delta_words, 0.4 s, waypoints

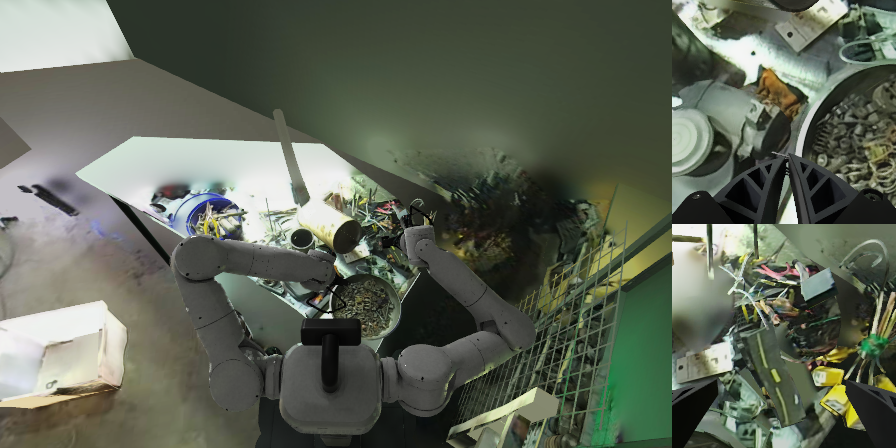R 200 1050 641, -5 81 59, 99 -3 12, 89. L -40 1135 537, 10 94 33, 95 1 -31, 12. Camera 1273, -1 83 56, 100 2 0

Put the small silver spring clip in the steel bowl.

R close 1 L right 86 down 24 near 37 tipnear 1 cw 4 close 12
